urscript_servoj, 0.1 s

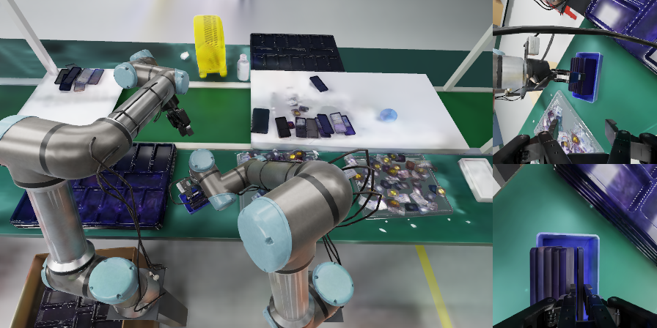R joints 125 -72 120 -153 -90 88, 381 127 63, 21 15 -97, 77 58 26, 13. L joints 77 -66 80 -78 -124 41, 531 172 229, -47 -47 -74, 52 53 -67, 67. Camera -161 -42 1039, 57 -2 -82, 1 -100 3
servoj([2.1792, -1.2588, 2.0907, -2.6631, -1.5668, 1.5407]) # right
rq_move(216) # right
servoj([1.3515, -1.1455, 1.3936, -1.3654, -2.1689, 0.7126]) # left
rq_move(60) # left

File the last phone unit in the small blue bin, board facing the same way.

servoj([2.1801, -1.3449, 2.0431, -2.4877, -1.5656, 1.5419]) # right
rq_move(217) # right
rq_move(61) # left
